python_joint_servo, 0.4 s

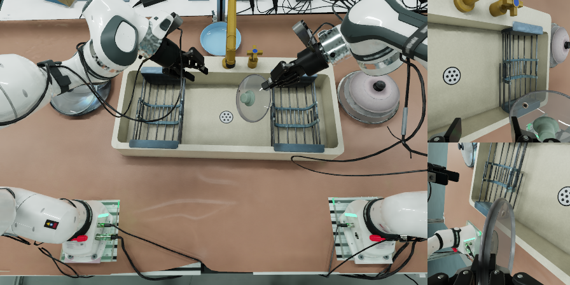R joints 4 -13 23 -132 65 114 -23, 371 -123 360, -19 77 -60, 18 -58 -80, 14. L joints -15 -4 -19 -123 -50 130 -1, 431 87 334, -3 -65 -76, -3 -76 65, 59. Camera -38 30 1035, 32 1 -95, 0 -100 -2
right.servo_j([0.062, -0.233, 0.396, -2.305, 1.143, 1.992, -0.401])
right.gripper.move(0.014)
left.servo_j([-0.261, -0.066, -0.332, -2.148, -0.876, 2.270, -0.024])
left.gripper.move(0.059)

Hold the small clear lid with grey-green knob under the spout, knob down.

right.servo_j([0.103, -0.067, 0.420, -2.336, 1.485, 2.188, -0.578])
right.gripper.move(0.000)
left.gripper.move(0.058)
